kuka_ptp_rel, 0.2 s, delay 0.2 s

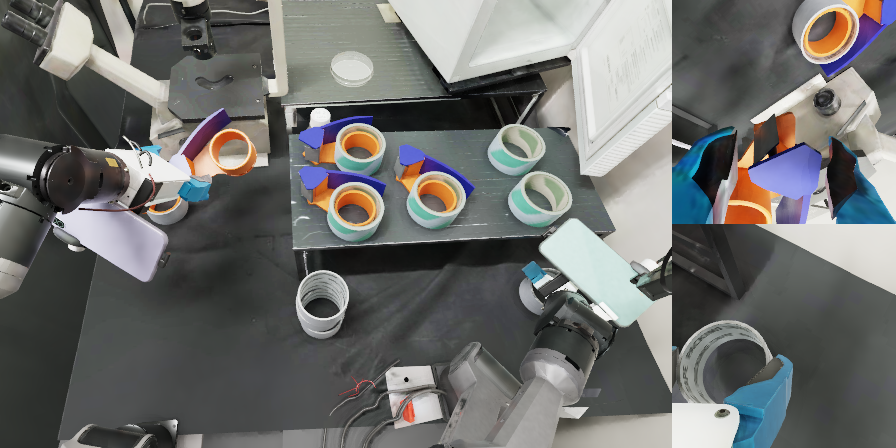R joints -53 41 -19 -5 31 146, 126 -480 66, 28 -59 -76, -90 -44 0, 86. L joints -14 78 -77 6 61 -22, 392 157 193, 56 -12 -82, 56 79 26, 56. Camera -3 5 714, 45 -14 -88, -18 -98 7

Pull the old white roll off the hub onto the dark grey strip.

R: PTP_REL {A1 0.41, A2 0.38, A3 0.76, A4 -1.10, A5 -1.12, A6 1.44}
R: GRIP(58.5)
L: GRIP(23.9)
